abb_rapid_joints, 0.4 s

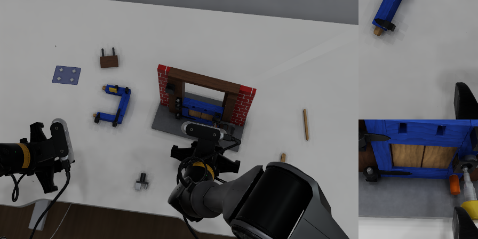R joints 63 130 -56 90 -47 -30, 309 -47 58, 74 -13 -66, -13 -99 5, 16. L joints 14 103 -16 70 -26 12, 234 263 65, 35 -35 -87, -89 -40 -21, 19. Camera 5 -17 886, 39 5 -92, 13 -99 0
T_ROB_R: MoveAbsJ [62.7,129.7,-56.2,90.1,-47.2,-29.9], vmax, fine, tool0;
T_ROB_R: g_MoveTo 16.1;
T_ROB_L: MoveAbsJ [14.0,102.7,-16.4,69.6,-26.2,12.2], vmax, fine, tool0;
T_ROB_L: g_MoveTo 19.0;

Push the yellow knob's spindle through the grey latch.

T_ROB_R: MoveAbsJ [62.3,129.9,-56.4,89.8,-48.3,-29.8], vmax, fine, tool0;
T_ROB_R: g_MoveTo 0.0;
T_ROB_L: g_MoveTo 19.1;
